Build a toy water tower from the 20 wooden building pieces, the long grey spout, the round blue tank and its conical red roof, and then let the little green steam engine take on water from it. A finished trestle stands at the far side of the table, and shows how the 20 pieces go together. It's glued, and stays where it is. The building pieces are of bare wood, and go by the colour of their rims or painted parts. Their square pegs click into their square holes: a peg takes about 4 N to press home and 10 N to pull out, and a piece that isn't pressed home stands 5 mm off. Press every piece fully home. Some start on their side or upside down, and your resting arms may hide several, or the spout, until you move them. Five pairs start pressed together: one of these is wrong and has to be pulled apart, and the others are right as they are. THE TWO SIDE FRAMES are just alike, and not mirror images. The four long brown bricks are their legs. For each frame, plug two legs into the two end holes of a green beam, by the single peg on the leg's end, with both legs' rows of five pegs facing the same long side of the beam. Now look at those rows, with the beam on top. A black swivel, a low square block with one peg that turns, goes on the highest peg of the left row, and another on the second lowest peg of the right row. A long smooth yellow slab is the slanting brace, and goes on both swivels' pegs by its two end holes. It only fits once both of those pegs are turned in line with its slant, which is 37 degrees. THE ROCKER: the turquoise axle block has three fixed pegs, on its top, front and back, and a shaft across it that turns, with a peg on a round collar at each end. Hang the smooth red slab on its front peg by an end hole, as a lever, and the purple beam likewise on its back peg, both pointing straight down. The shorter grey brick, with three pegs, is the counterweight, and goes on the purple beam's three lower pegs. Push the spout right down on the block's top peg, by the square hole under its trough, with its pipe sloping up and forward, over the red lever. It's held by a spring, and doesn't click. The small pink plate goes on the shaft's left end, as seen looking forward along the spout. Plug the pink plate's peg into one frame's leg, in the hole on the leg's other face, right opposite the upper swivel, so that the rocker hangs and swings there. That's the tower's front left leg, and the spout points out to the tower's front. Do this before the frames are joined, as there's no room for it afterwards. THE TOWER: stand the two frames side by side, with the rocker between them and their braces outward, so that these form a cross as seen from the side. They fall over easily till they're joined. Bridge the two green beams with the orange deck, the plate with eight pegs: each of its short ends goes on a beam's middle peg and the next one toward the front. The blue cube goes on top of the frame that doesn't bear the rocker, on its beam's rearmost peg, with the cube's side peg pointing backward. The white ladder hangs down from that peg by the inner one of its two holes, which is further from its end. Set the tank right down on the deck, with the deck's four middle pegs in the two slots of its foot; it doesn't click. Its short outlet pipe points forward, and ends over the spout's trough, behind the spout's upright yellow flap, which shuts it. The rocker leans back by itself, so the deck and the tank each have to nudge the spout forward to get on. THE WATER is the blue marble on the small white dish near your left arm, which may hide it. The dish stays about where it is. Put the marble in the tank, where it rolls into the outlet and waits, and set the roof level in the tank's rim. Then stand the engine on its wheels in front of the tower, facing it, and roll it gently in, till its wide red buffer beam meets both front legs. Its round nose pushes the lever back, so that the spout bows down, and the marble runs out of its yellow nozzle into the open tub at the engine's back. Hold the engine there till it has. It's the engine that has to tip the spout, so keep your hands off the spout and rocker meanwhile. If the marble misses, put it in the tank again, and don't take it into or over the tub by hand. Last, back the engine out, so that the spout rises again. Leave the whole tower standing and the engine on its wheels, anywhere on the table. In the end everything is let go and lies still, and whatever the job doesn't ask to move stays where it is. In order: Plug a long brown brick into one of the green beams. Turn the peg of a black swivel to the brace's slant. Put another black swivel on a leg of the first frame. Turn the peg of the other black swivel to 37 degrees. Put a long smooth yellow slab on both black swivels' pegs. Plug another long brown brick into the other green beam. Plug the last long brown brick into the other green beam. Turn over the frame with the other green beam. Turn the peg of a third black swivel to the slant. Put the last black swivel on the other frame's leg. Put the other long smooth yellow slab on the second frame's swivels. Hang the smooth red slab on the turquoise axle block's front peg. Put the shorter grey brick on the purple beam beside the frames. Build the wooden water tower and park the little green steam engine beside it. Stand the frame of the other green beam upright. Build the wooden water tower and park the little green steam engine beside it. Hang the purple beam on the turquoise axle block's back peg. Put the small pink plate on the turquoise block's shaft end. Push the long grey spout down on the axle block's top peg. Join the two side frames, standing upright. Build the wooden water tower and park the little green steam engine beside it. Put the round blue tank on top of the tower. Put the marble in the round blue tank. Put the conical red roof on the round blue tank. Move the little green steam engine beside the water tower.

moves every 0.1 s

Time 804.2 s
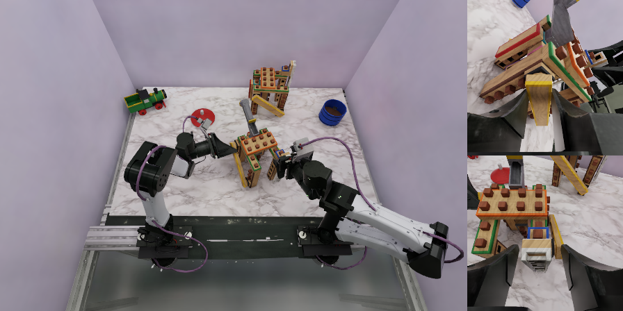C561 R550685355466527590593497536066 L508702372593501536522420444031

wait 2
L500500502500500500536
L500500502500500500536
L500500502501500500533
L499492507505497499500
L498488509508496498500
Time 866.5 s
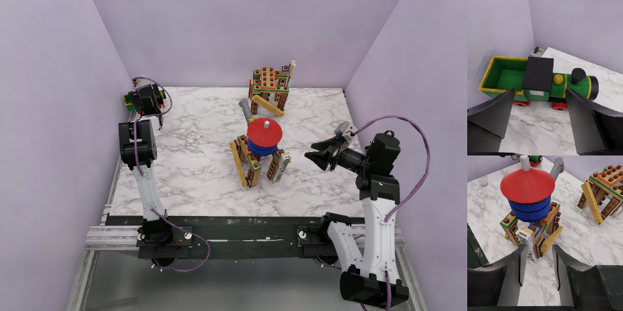C561 R566663350424521561563498578040 L401712449452520586588502548076

L498491506503501500500
L498492505
L499492504
L501492503
L502493503
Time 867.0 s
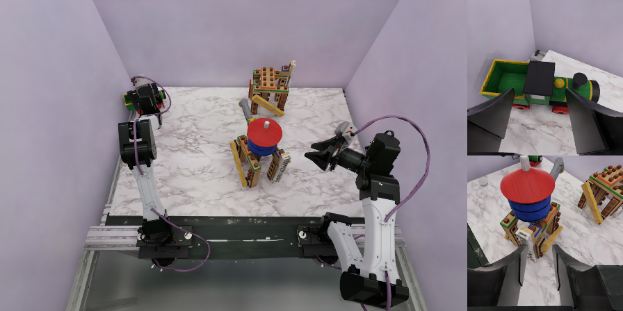C561 R566663350424521561563498578040 L400712450452519586587501548076

L501495501
L501496501
L501496501
L500496500
L500496500
L500497500
L500497500
L500497500
L500497500
L500497500
L500497500
L500497500
L500497500
L500498500
L500498500
L500498500500500500460
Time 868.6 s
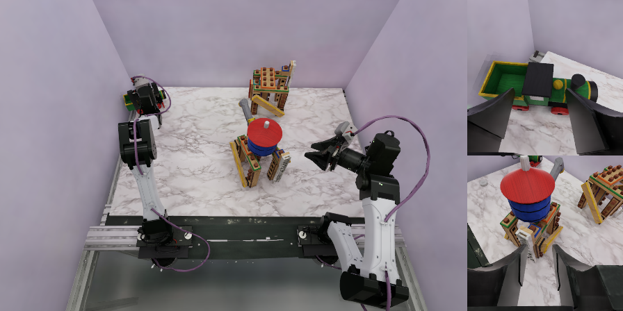C561 R566663350424521561563498578040 L400711451453518586588501548071

L500498500500500500460
L500499500500500500460
L501499500500500500460
L501499500500500500460
L501499500500500500460
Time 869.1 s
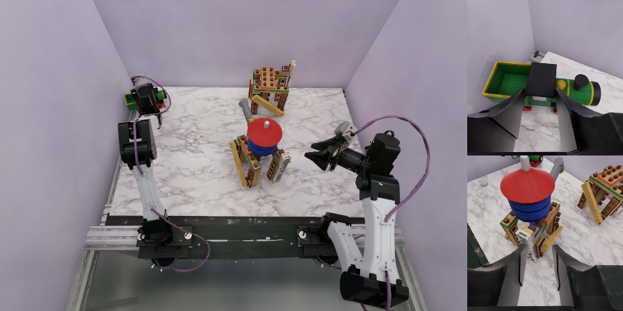C561 R566663350424521561563498578040 L400711451453518586588501548045

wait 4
L506484502502501500490
L511469505504503501490
L526457504506509502490
L539444503507516502490
L561443494507526503490
L576444485508534504490
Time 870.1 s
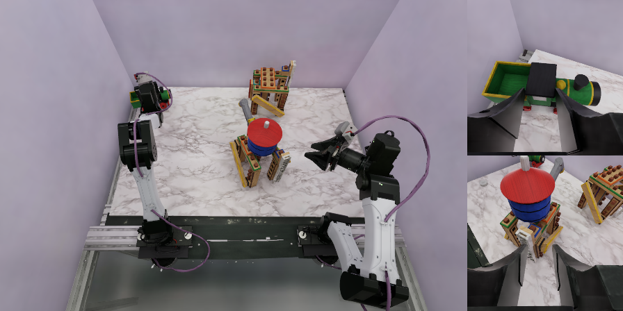C561 R566663350424521561563498578040 L410707450465522591593500536045

L583452473508538504490
L585459467508540504490
L584466463508540504490
L584469462509541504490
L586469466511541504490
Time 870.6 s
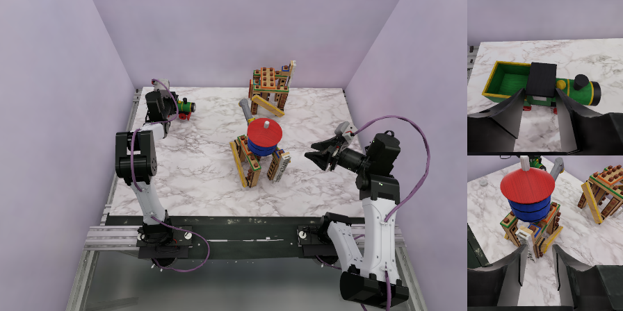C561 R566663350424521561563498578040 L438704435507527596600499493045

L588470469512542503490
L590471476513542502490
L592474479513543501490
L592477485513542500490
L593480488513542500490
